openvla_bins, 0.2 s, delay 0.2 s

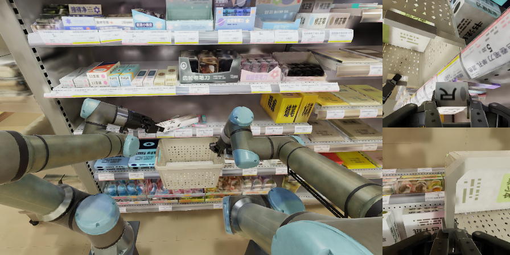R 135 126 854, -12 53 84, -99 -8 -9, 4. L -148 -2 842, 74 22 63, -48 -49 73, 37. Camera 1316, -1 -83 -56

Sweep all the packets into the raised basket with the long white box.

136 128 129 128 128 128 1 128 132 123 129 139 136 0
